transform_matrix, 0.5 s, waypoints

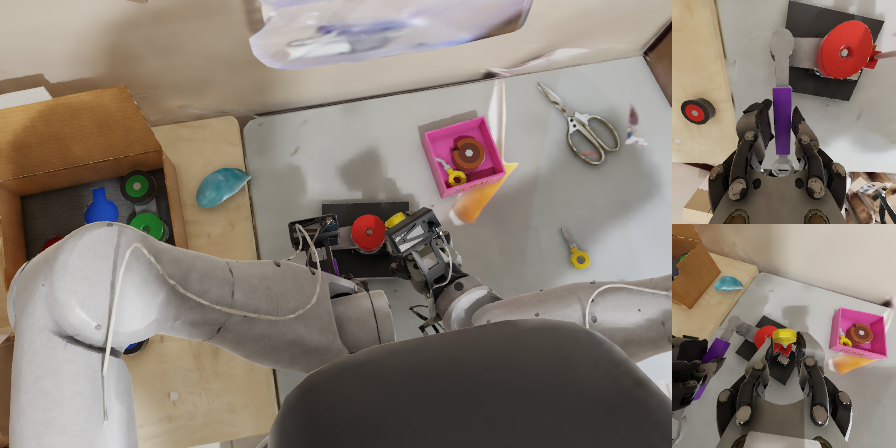R 390 -94 134, 82 34 -46, 39 -92 1, 29. L 326 17 92, 36 2 -93, 5 -100 -1, 24. Camera 183 36 1088, 23 -4 -97, -16 -99 0
right matrix: 0.420 0.394 0.818 0.390 0.193 -0.919 0.344 -0.094 0.887 0.013 -0.461 0.134; gripper: 0.029
left matrix: 0.931 0.051 0.361 0.326 0.045 -0.999 0.024 0.017 0.362 -0.006 -0.932 0.092; gripper: 0.024

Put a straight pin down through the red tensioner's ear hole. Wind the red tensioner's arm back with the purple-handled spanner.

right matrix: 0.420 0.394 0.817 0.388 0.191 -0.919 0.345 -0.093 0.887 0.011 -0.461 0.120; gripper: 0.000
left matrix: 0.937 0.048 0.346 0.320 0.044 -0.999 0.022 0.016 0.347 -0.006 -0.938 0.091; gripper: 0.000
